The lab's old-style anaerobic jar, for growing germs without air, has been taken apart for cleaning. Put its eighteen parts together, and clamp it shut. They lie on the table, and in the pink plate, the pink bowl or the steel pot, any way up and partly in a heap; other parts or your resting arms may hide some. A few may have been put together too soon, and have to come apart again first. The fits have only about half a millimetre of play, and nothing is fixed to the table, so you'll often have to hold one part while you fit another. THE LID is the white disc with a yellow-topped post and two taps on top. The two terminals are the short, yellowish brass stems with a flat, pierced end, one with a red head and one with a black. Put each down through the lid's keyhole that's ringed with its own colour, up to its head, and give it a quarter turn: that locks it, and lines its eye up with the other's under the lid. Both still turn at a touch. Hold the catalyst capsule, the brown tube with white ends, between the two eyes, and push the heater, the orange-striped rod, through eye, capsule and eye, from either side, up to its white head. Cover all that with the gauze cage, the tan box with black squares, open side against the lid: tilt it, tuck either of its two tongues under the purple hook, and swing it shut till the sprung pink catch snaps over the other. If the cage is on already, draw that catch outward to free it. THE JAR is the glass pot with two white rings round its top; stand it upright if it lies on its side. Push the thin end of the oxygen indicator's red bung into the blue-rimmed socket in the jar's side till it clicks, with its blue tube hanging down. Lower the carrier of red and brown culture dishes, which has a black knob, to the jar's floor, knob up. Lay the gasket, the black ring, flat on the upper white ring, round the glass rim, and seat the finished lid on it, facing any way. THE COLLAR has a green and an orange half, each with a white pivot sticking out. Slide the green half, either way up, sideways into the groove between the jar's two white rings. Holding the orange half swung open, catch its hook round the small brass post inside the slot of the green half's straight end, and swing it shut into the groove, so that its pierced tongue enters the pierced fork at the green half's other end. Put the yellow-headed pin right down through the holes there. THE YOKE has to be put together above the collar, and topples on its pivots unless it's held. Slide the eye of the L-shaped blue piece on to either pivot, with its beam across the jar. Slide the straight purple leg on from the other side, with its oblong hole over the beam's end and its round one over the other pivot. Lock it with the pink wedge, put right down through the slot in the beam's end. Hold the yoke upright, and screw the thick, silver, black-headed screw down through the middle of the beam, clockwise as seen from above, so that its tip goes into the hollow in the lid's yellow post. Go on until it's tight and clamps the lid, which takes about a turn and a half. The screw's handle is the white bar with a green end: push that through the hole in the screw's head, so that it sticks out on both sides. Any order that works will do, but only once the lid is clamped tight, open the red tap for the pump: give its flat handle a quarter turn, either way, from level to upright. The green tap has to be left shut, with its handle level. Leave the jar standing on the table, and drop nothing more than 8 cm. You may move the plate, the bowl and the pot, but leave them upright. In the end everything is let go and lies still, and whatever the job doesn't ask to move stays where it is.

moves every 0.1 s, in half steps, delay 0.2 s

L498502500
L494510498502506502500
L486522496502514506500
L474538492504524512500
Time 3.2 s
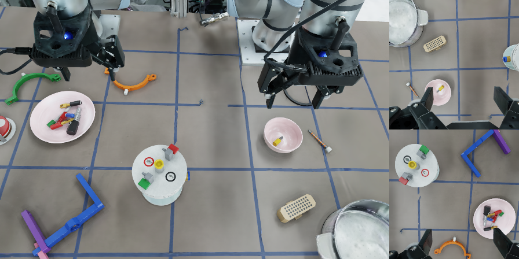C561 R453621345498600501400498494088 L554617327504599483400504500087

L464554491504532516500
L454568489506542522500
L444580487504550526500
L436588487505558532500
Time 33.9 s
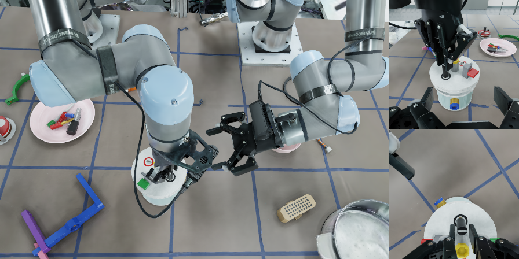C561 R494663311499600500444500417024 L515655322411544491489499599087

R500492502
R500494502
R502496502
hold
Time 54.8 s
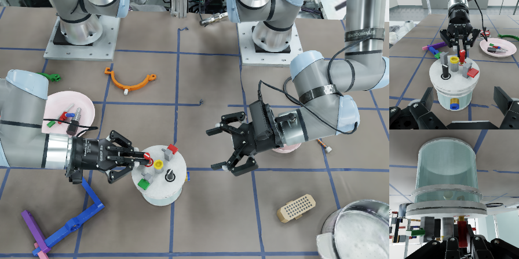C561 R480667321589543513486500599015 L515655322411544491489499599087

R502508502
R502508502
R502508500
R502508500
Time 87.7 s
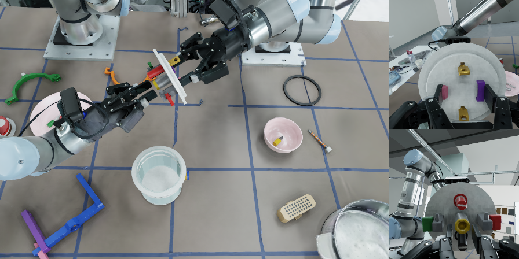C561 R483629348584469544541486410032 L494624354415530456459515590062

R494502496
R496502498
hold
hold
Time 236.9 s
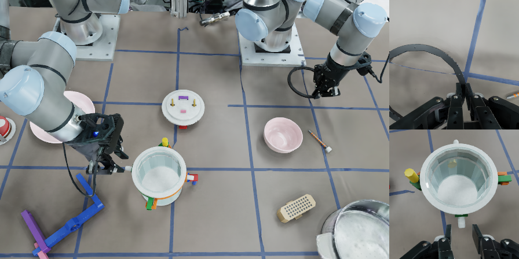C561 R463674320541591494483501401034 L614689392500600499521499402009

L486458396500484502492
L478452372500482502492
L464446349500478502492
L445442329500476502492
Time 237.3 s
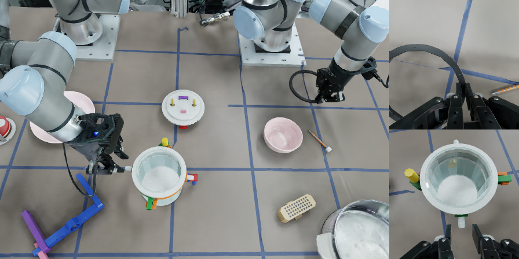C561 R463674320541591494483501401034 L613686383500600500526500403009

L425440313500474502492
L401442302500472502492
L375442294500470502492
L345446290500468502492
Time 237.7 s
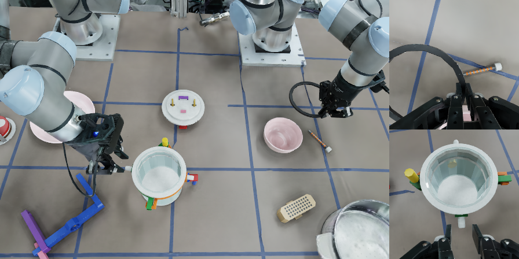C561 R463674320541591494483501401034 L608679364499600500535500406009

L371460340500476502492
L349464344502476502492
L328468349502474502492
L294470345502472500492
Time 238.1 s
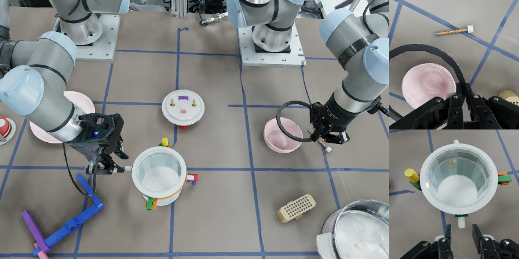C561 R463674320541591494483501401034 L593672340499600500546500411009

L330478381502478500492
L308480387502476500492
L290484397502476500492
L262486402502474500492
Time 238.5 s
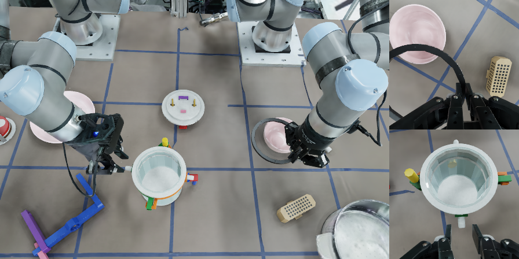C561 R463674320541591494483501401034 L572668323498600500555501417009

L307490427500480500492
L295492437500480500492
L291496451500480500492
L279498462502480500492
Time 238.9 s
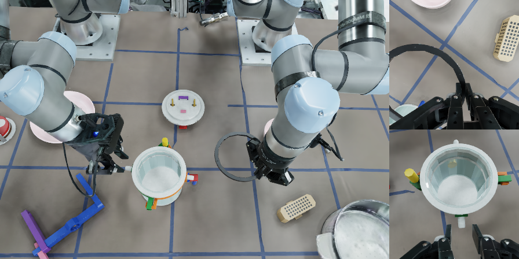C561 R463674320541591494483501401034 L547667311498600501563501422009

L278500472502480500492
L290502483502480500492
L314504493502482500492
L348504500500486500492
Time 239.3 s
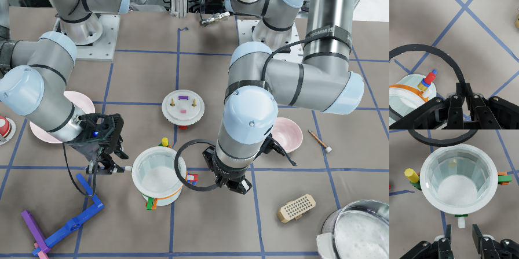C561 R463674320541591494483501401034 L522666306498600501569502428009

L390504504500490500492
L430504503500494500492
L460502503
L480502502
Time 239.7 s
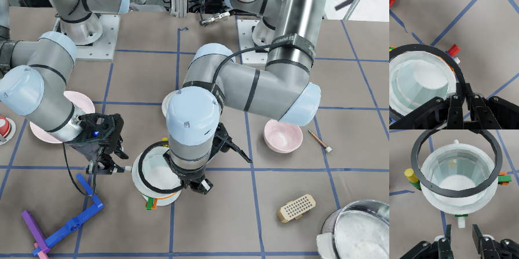C561 R463674320541591494483501401034 L502666305498600501574502432009

L490502500
L496502500
hold
hold
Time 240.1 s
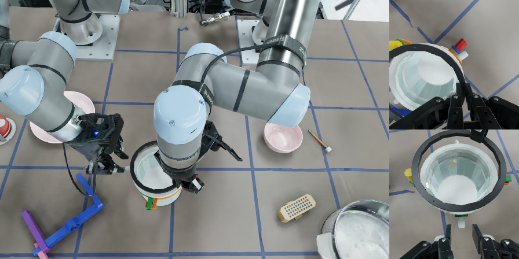C561 R463674320541591494483501401034 L499666305498600501574502433009

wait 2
L502502500
L500504500498500498492
L500506500
L500508500496500496492
L500510502
L500508502496500496492
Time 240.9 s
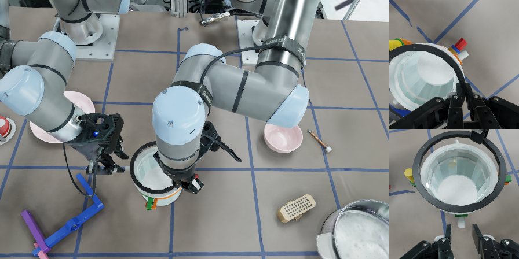C561 R463674320541591494483501401034 L499667305499600500574501433009

L500508502
L500508502496500496492
L500506500496500494492
L500506500496500494492
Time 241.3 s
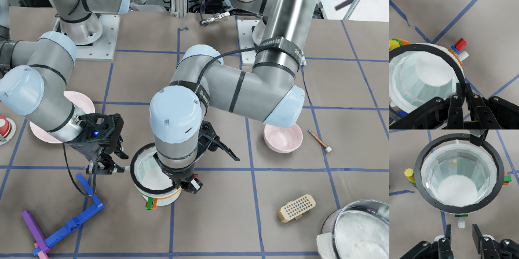C561 R463674320541591494483501401034 L499668305500600499574499433009

L500506500496500494492
L500508500
L500508502
L500506502
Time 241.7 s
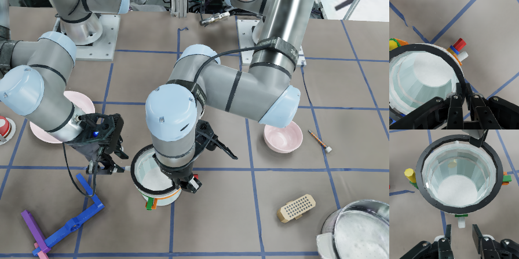C561 R463674320541591494483501401034 L499669305503600497574496433009

hold
hold
hold
hold
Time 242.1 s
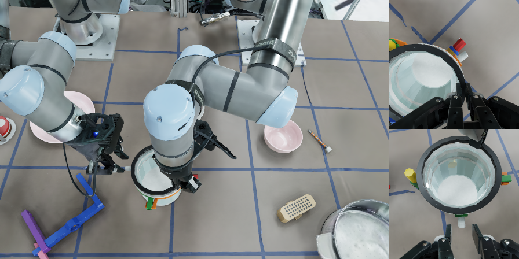C561 R463674320541591494483501401034 L499669305504600497574495433009

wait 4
L500502498
L500504498498500498492
L500506498
L500508500
L500510500
L502508500
L502508498
L502506498
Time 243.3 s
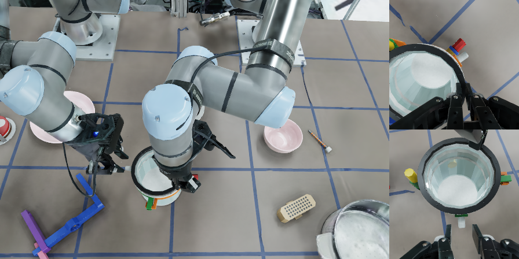C561 R463674320541591494483501401034 L499670305504600496574494433009

L504506498
L504506498502500502492
L504506498
L504506498
L502506498504500504492
L502506498
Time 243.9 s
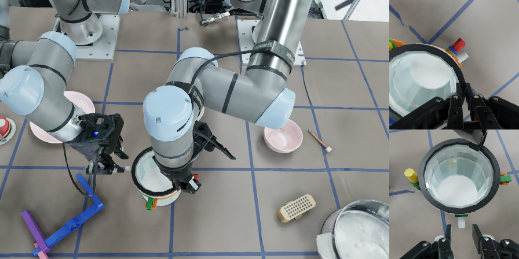C561 R463674320541591494483501401034 L499671305504600496574494433009

L502506498
L502504498
hold
hold
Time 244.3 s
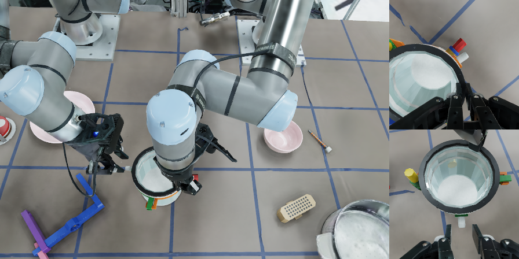C561 R463674320541591494483501401034 L499672305503600497574496433009

hold
L500498500500500500514
L500498500500500500511
L500498500500500500511
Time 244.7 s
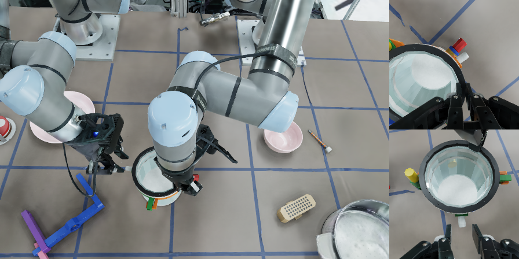C561 R463674320541591494483501401034 L499672305502600498574497433009

L500498500500500502511
hold
hold
L498488502
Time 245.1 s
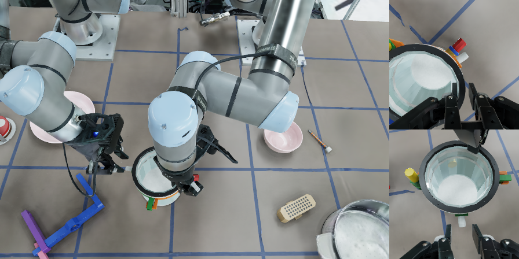C561 R463674320541591494483501401034 L499672305502600498574497433020

L498476502
L498474502
L498466500
L500460500
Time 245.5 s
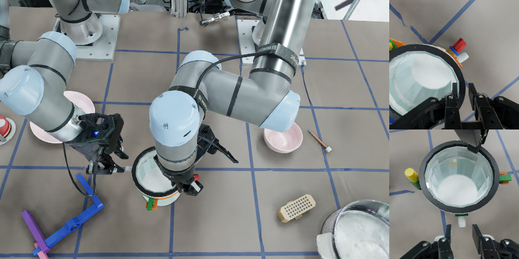C561 R463674320541591494483501401034 L499671305502600498574497433020

L500466500
L500474500
L500484500
L500490498
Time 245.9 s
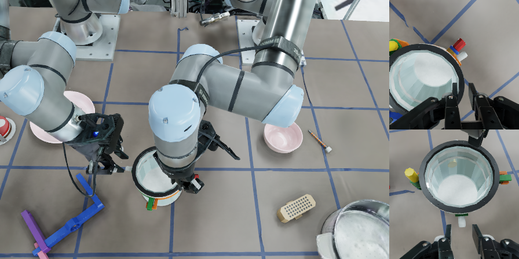C561 R463674320541591494483501401034 L499667305502600498574498433020

L500494498
hold
hold
hold
